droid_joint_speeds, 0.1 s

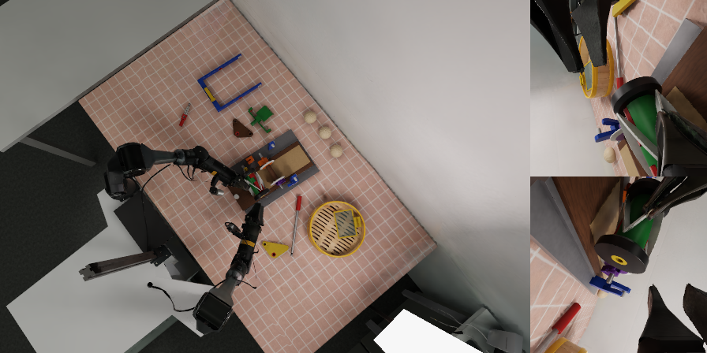R joints 20 99 -27 -18 -55 -103, 367 -109 127, 80 55 -23, -2 41 91, 26. L joints -22 116 -60 73 -43 45, 377 -15 79, 32 -84 -45, -21 40 -89, 2. Camera 341 -178 1400, 9 11 -99, 78 -63 0

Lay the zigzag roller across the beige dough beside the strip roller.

[0.00, 0.00, 0.00, 0.00, 0.00, 0.01, 0.73, 0.00, 0.07, 0.08, -0.16, -0.09, 0.29, 1.00]
